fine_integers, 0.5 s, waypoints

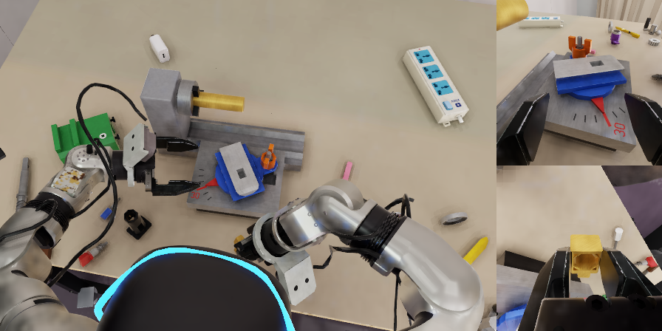R 218 12 72, -7 40 -91, -75 58 31, 25. L 325 142 97, 38 -90 -22, -92 -39 2, 70. Camera 46 -38 710, 44 13 -89, 28 -96 0
21763,1203,7168,-12446,27024,6098,2514,32518,14189,9705,16906,-11006,13400,7019

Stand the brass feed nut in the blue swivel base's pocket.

24214,1971,10993,-7135,27485,14954,0,32523,14188,9720,16902,-11012,13410,7042
